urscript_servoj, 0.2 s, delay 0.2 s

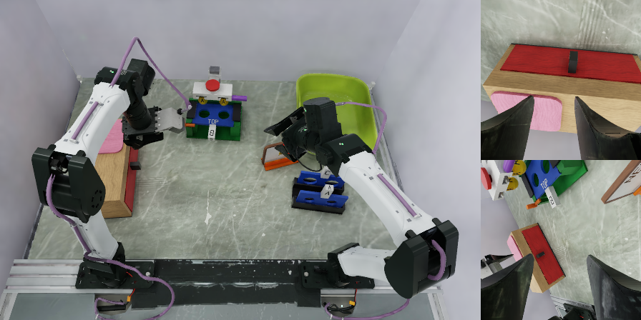R joints 24 72 61 -30 -3 71, 319 -123 231, 68 34 -64, -42 -53 -73, 58. L joints -13 102 98 -79 2 71, 337 260 182, 10 -6 -99, -99 -12 -9, 45. Camera -178 0 946, 51 -3 -86, -1 -100 4
servoj([0.4135, 1.2563, 1.0646, -0.5195, -0.0462, 1.2398]) # right
rq_move(92) # right
servoj([-0.2205, 1.7818, 1.7025, -1.3843, 0.0389, 1.2392]) # left
rq_move(127) # left

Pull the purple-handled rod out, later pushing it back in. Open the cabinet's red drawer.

servoj([0.5927, 1.3534, 0.9292, 0.0611, 0.2796, 1.6107]) # right
rq_move(91) # right
servoj([-0.2677, 1.8254, 1.5211, -1.3188, -0.1078, 1.2419]) # left
